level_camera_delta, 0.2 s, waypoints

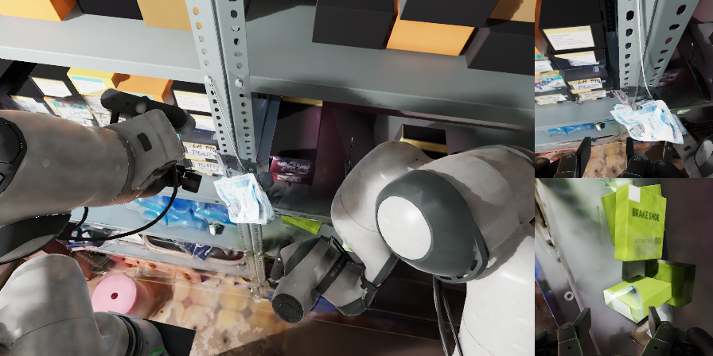R 159 988 335, 34 73 59, 30 -68 67, 65. L -148 503 311, 19 85 49, 94 -1 -34, 41. Camera 1200, 0 86 51, 100 0 0

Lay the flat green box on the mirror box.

R497553541540465495501 L493497507501500501501
